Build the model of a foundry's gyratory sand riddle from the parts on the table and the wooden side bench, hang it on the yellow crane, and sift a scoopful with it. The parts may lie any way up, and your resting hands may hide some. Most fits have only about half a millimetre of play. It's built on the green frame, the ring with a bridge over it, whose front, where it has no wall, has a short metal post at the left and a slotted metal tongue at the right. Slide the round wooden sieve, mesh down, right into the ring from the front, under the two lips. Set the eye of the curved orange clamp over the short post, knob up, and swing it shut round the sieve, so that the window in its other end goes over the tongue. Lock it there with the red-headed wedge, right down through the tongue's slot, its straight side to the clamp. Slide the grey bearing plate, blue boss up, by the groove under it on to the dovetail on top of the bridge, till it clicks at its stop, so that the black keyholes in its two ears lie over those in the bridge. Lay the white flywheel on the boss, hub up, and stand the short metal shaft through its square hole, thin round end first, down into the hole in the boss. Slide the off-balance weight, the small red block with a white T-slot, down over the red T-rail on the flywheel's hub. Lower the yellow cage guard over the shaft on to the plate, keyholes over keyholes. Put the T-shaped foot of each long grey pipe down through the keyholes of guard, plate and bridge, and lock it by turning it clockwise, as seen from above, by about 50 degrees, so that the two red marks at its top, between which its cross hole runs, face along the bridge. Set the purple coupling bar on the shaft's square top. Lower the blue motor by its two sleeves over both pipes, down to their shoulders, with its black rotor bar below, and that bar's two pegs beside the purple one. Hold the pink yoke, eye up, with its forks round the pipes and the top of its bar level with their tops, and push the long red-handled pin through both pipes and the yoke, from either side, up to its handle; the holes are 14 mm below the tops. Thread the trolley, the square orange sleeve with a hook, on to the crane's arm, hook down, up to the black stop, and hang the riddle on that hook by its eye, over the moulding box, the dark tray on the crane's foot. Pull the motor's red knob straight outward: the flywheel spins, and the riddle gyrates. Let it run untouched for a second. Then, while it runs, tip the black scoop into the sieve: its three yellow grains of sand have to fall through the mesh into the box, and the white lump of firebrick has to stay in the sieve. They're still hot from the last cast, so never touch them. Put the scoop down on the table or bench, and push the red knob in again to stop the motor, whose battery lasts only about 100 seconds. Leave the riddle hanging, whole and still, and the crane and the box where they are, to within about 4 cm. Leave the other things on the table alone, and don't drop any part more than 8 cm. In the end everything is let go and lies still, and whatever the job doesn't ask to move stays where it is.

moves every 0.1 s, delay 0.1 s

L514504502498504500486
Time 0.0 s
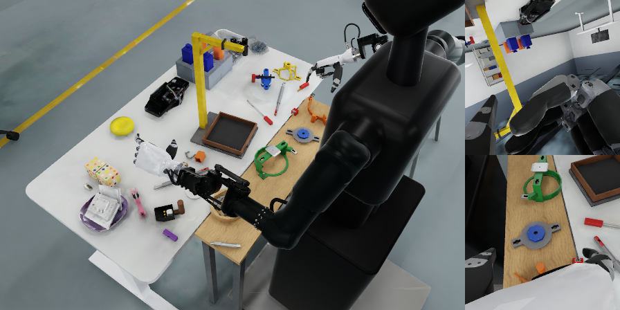C552 R584745525454563437424510565096e681689503 L444727443495509599404472498097e534718359

L529508504496508499486
L536511505495510499495
L523507502496506499500
L522507502497506499488
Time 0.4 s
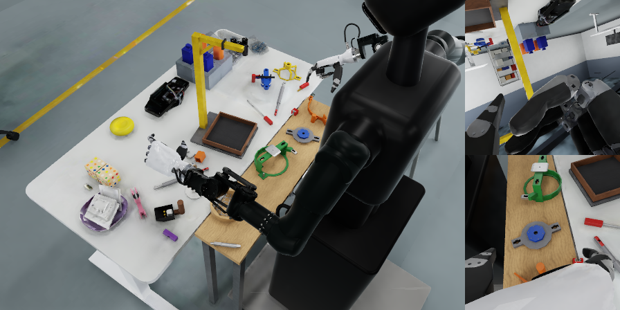C552 R584745525454563437424510565096e681689503 L454730444505514599404473509084e537718355

L529509504496509499487
L535512505495511499494
L522507503497506500500
L522508503497506499488
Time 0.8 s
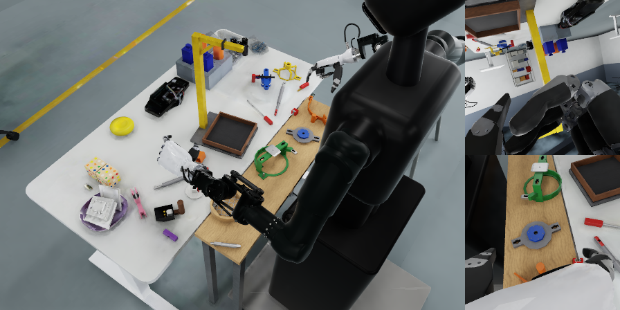C552 R584745525454563437424510565096e681689503 L465733446517519597405475521072e540717351

L529511504497508498488
L534514504496510498500
L523509502497507499500
L522509503498506499488
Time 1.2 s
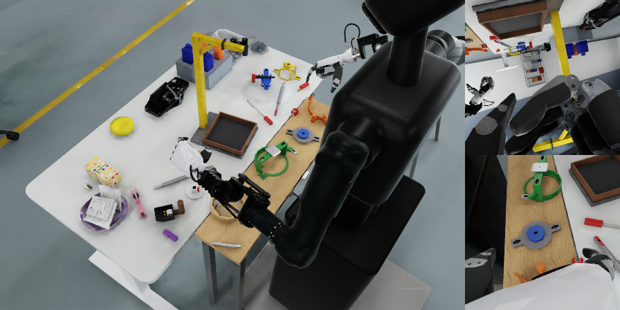C552 R584745525454563437424510565096e681689503 L476738447527523594408478532060e542716348

L528513504497508498488
L534516504496510498500
L521510502498507499500
L521511503498506498491
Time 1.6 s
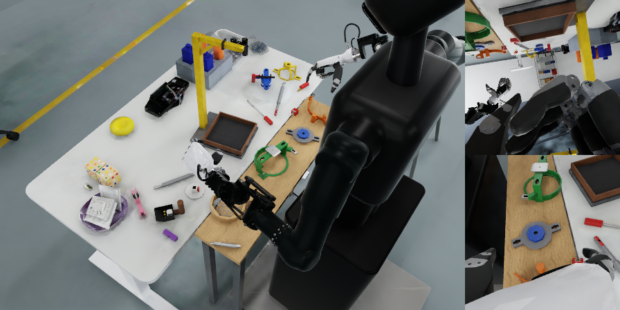C552 R584745525454563437424510565096e681689503 L486742449538526589411482543048e543716346

L527516504497508498491
L533518504497509497500
L520512502498506498500
L520514502498506498500
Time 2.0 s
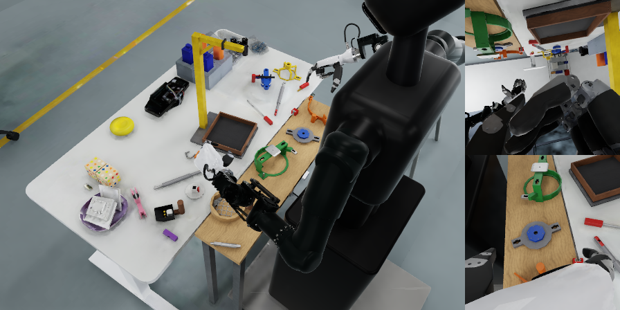C552 R584745525454563437424510565096e681689503 L497748450547527584416486552039e544716345

L526518504498508498500
L531521504497509497500
L520513503498505497500
L520513503499505497500
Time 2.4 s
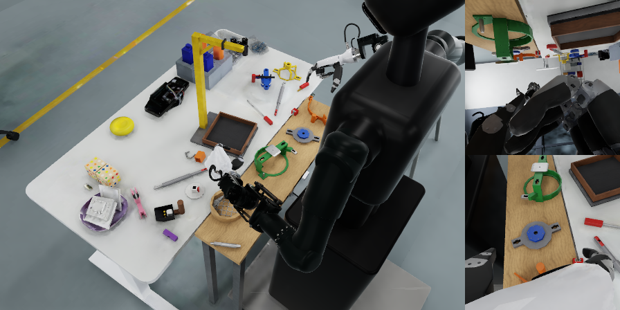C552 R584745525454563437424510565096e681689503 L506754451556528578421490561039e544716345

L526518504498507497500
L529520504498508497500
L519513504499506498500
L515511503499505498500
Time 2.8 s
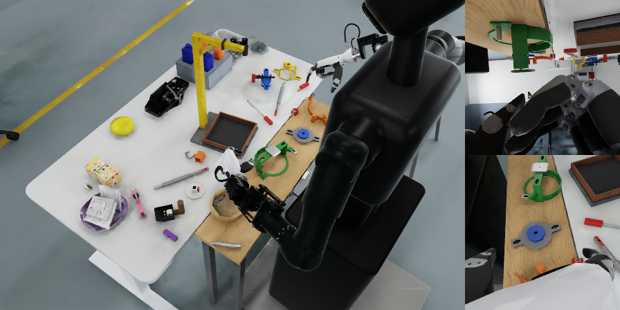C552 R584745525454563437424510565096e681689503 L516761452564528572427495568039e545717346

L515510503499505498500
L515510503499504498500
L512508503499503498500
L510507502500503499500
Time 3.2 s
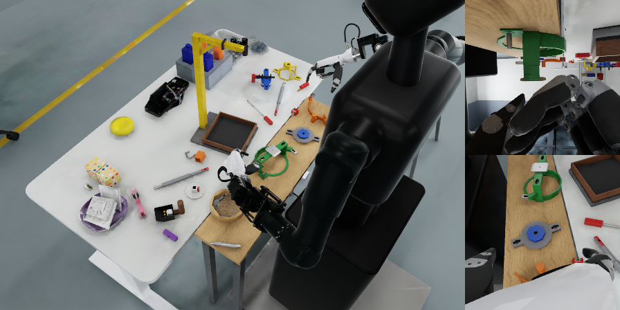C552 R584745525454563437424510565096e681689503 L521765453569527567430498572039e544717348

L508505502
L506504502500502499500
L507504502
L507504502499502499500
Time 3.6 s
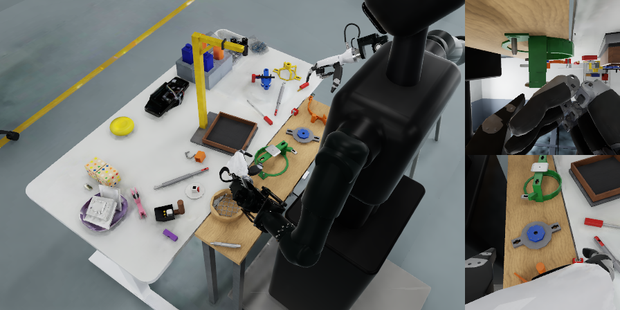C552 R584745525454563437424510565096e681689503 L524767454571527565433499574039e544718348

L507504502
L504503501
hold
hold
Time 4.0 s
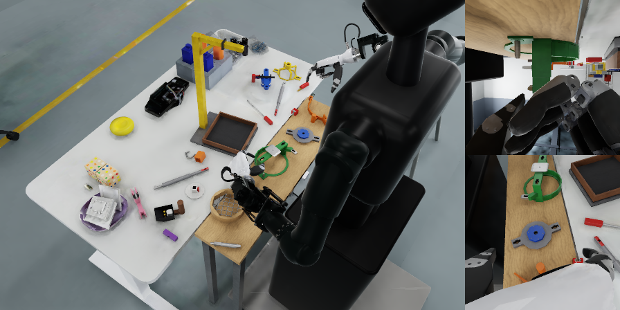C552 R584745525454563437424510565096e681689503 L526769454572527564434500575039e545718349

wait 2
L504502503
L508503506
L510504508
L509504508
L509504508
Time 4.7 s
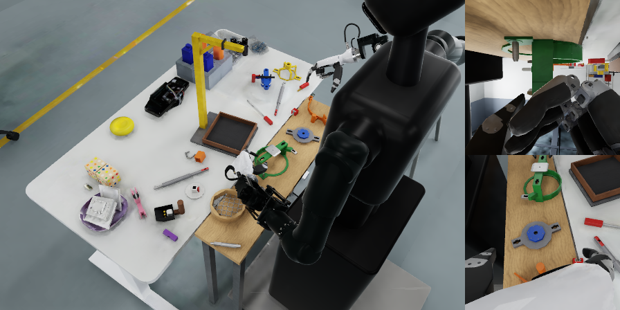C552 R584745525454563437424510565096e681689503 L529770456572527564434500575039e546719351

L509503508
L505501505500501499463
L501500502500501499463
L500500501500500500483
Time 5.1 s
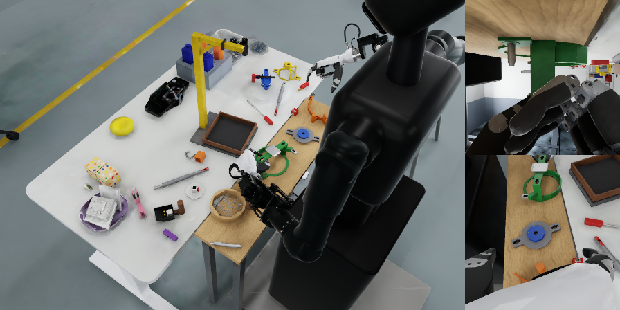C552 R584745525454563437424510565096e681689503 L532771459573526563434500575021e547720352

L500500500500500500482
L500500500500500500482
L500491500
L500481500
L499474500
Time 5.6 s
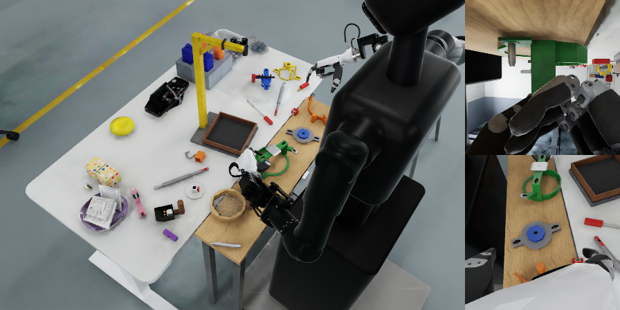C552 R584745525454563437424510565096e681689503 L532769459573526563434501575022e547720352

L499473500
L499484500
L499494500
hold
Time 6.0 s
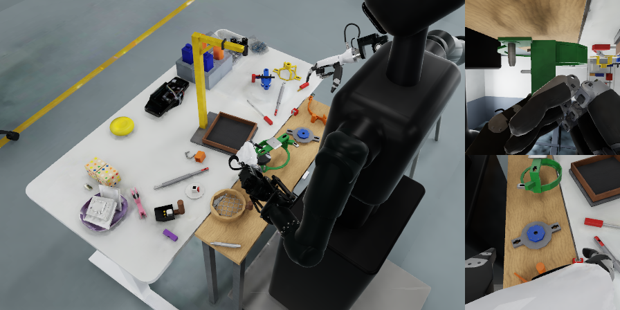C552 R584745525454563437424510565096e681689503 L532761459573526563434500576022e547719349

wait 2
R502500500504495498500
R504500501507490497500
R503498502507490497500
R503498503507491497500
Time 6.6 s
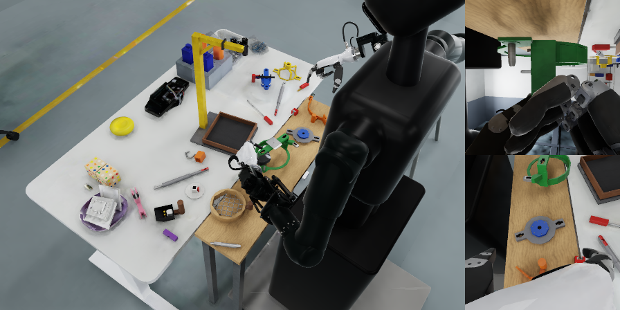C552 R585745525462567437419509558096e680687505 L532761459573526563434500575022e547719349

R503498502508489497500
R503498502508491497500
R503498502508491497500
R503499500508489497500
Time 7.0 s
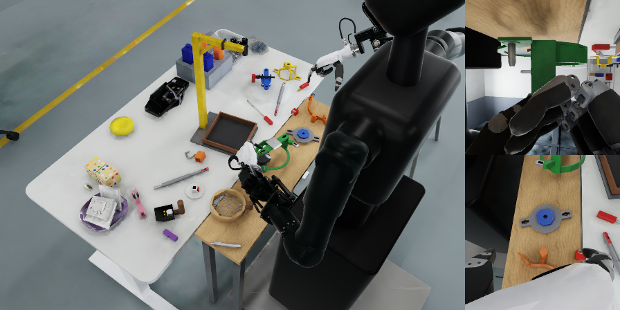C552 R586745525473576440412507548096e679684508 L532761459573526563434500575022e547719349

R502498502507490497500
R503497503507490497500
R503498503508489497500
R503498503508491497500
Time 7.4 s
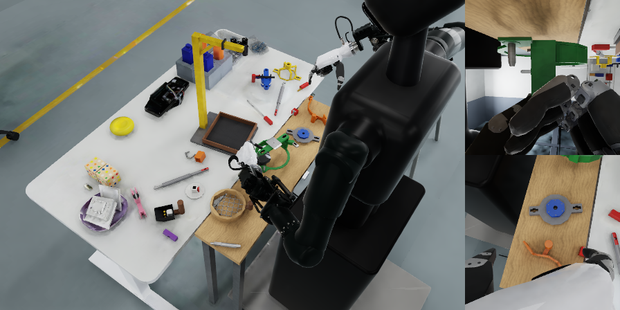C552 R588745525486582445406507534096e677681510 L532761459573526563434500575022e547719349

R500497502504496499500
hold
hold
hold
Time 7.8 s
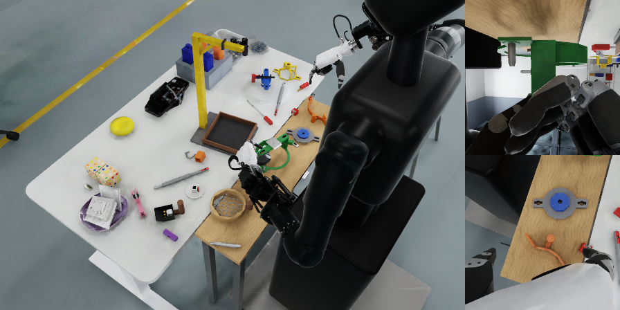C552 R588745525490585449405507529096e677680511 L532761459573526563434500575022e546719350

L497479508493502499490
L494458515486504499490
L490441523487505501490
L490442523487505500490
L490443524487505500490
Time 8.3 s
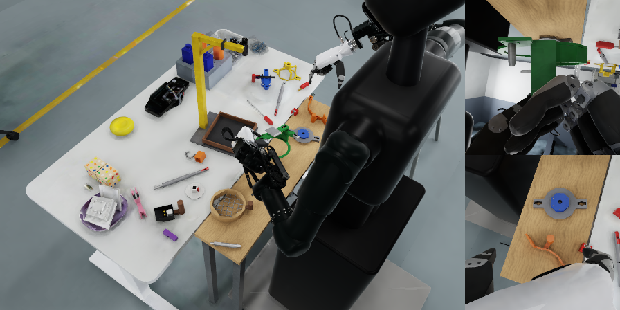C552 R588745525490585449405507529096e677680511 L530746463577535553438519576022e536716358

L489443525487505501490
L479452514479503503490e385342538
L467446514475500504490e428336552
L463457511481496505490e461376539
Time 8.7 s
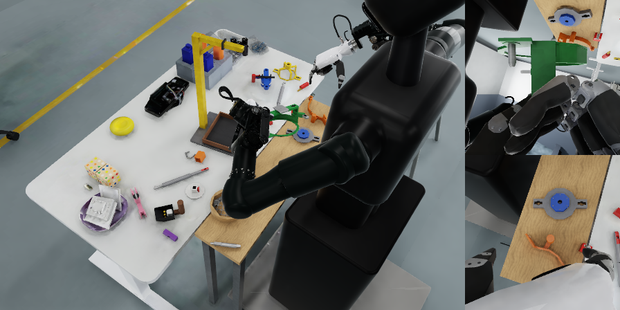C552 R588745525490585449405507529096e677680511 L534728472585537538450532581022e506692370

L464468508489494506490e483417523
L474481506497495506490e496460508
L492494503
hold
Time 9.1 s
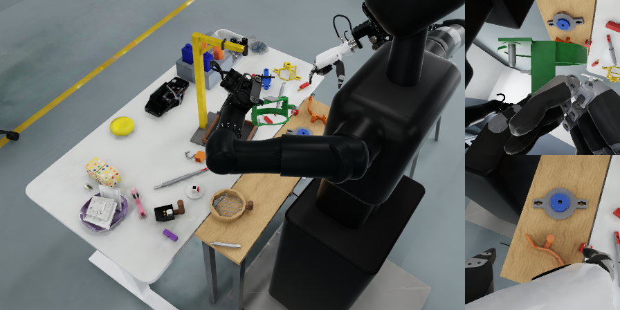C552 R588745525490585449405507529096e677680511 L525719474581546536445540574022e498665379

hold
hold
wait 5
R490481493498504499493
R480461485496508498493
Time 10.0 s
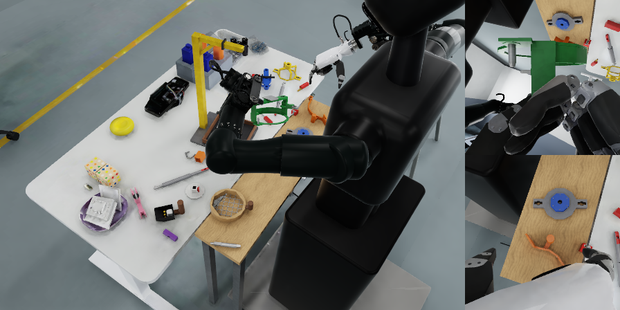C552 R587743525490585448405507531095e676680512 L525719474581546536445539574022e498665379

R472457479495509498490
R468463475494510498493
R462464472493512499490
R459465471493512499493
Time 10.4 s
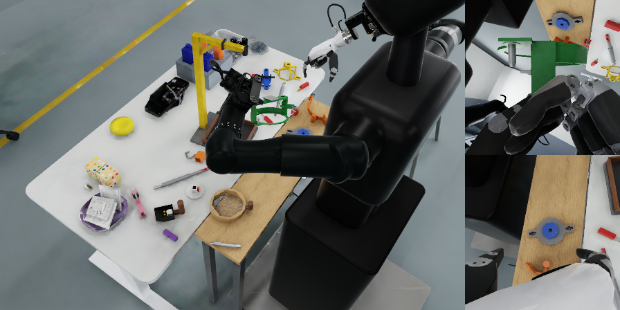C552 R577728516485580442412515545081e672681514 L525719474581546536445539574022e498665379

R468475478495508499488e470500518
R478482487498504501491e481487515
R485486497501504501500
R488490495500504500500
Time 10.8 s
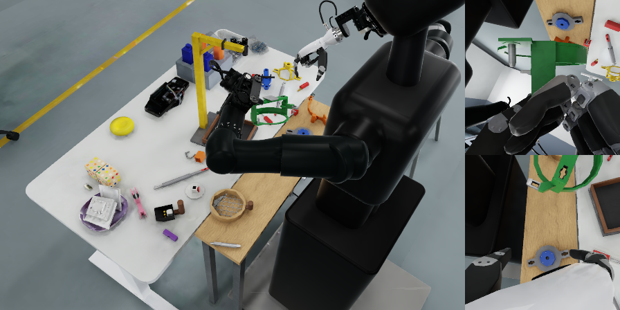C552 R566720508479576438418521553068e662682520 L525719475581546536445539574022e498665379

R488490493499504500500e490464513
R488487499500504501500
R486484500501504501500
R487488497500504500500e486465508
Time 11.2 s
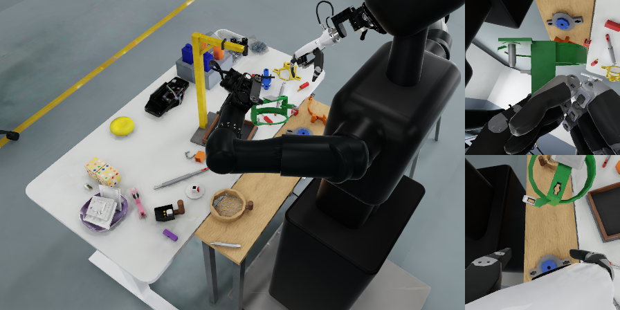C552 R563719504478574436422526556068e658671524 L525719475581546536445539574022e498665379

R484482500502504503500
R484485496501503502500
R485488494500503501500
R482485495500503502500
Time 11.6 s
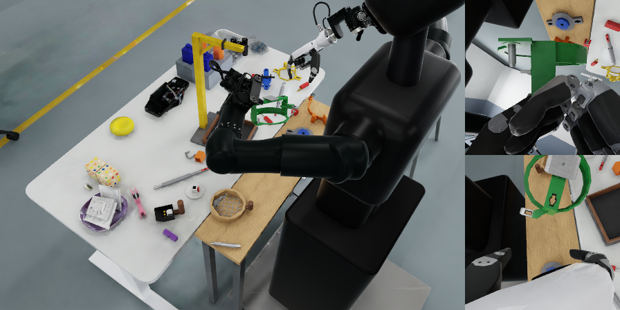C552 R559717502475573436426528561068e652660526 L525719475581546536445539574022e498665379

R483487494499503502500
R483488493499503502500
R485490492499504501500e480476498
R485489492499503501500e481477497
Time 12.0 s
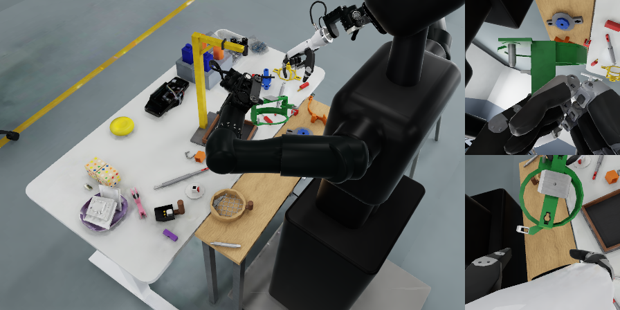C552 R554715499471571435430531564067e645652527 L525719475581546536445539574022e498665379

R483488492500502502500
R485493491499503500500
R488498490498504499500e479484496
R485495491499503500500
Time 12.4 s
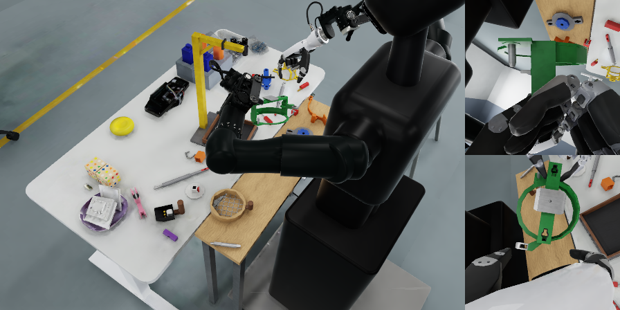C552 R549713496468569435434533568067e638645526 L525719475581546536445539574022e498665379

R485494491499502500500
R488497491498503500500
R490498492499503500500
R491498493499502499500e485487493
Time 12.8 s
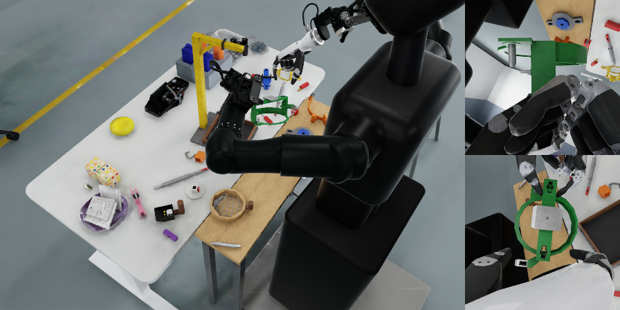C552 R544711492465567435438535570067e631641524 L525719475581546536445539574022e498665379

R492498495499502500500e488487493
R491497496
R494501495500501500500
R495503495499502499500
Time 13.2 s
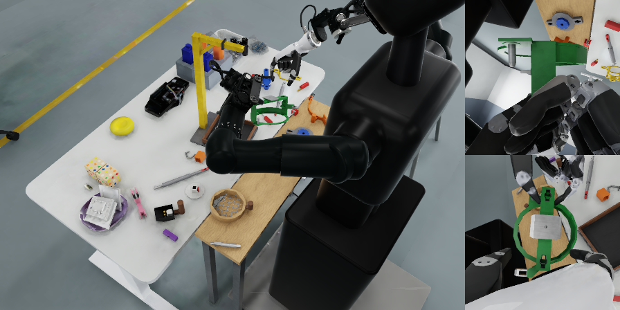C552 R542711490463566435440536571067e626637522 L525719475581546536445539574022e498665379

R495503496e488489492
R495504497e488486490
R492498496500500501500
R495500496
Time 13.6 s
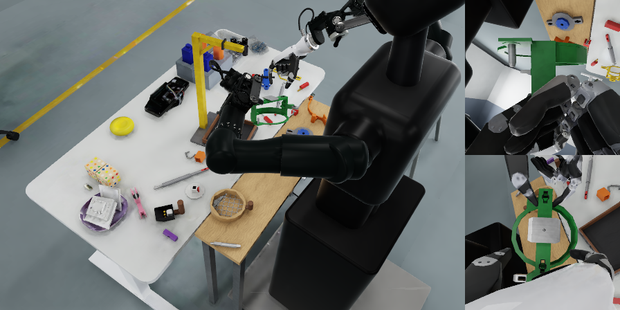C552 R540713489462566435442538572067e623634520 L525719475581546536445539574022e498665379

R496502497500501500500
R496503497500502500500e490488490
R497503497e489486488
R493497496500499501500
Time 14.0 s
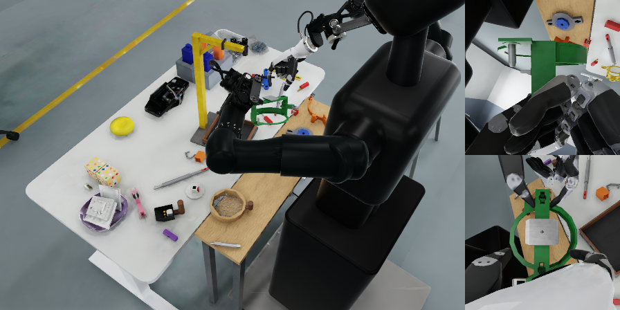C552 R539714488461565435444540573067e620633518 L525719475581546536445539574022e498665379

R495500497
R496503497499501499500e491493492
R497503497e490491490
R494500497501500501500
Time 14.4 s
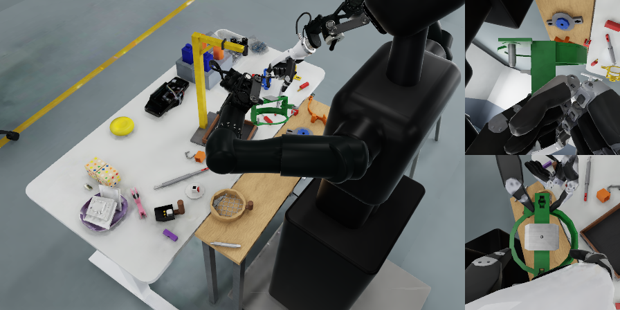C552 R538715487461564434445541573067e617630515 L525719475581546536445539574022e498665379

R496500497
R498501498
Re497496496
Re497496496
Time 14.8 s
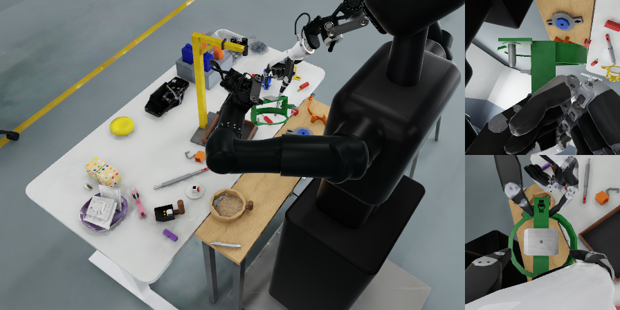C552 R536715487460564435445540573067e615629513 L525719475581546536445539574022e498665379

hold
hold
hold
hold
